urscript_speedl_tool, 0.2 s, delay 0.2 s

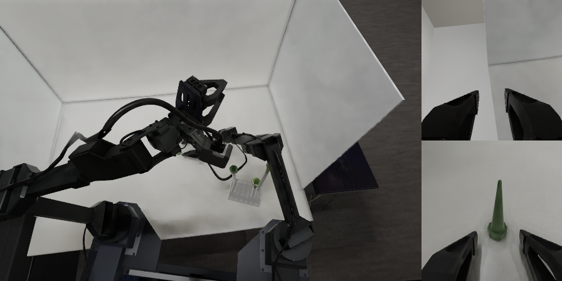R -105 959 487, -90 43 -8, -8 1 100, 51. L 25 358 314, 66 10 74, -14 99 -1, 29. Camera 990, 2 87 49, 100 -2 0

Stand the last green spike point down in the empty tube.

speedl(in_tool([0.000, 0.000, 0.000, 0.00, 0.00, 0.00]), a=5) # right
rq_move(59) # right
speedl(in_tool([0.001, 0.003, 0.000, 0.00, 0.00, 0.00]), a=5) # left
rq_move(142) # left
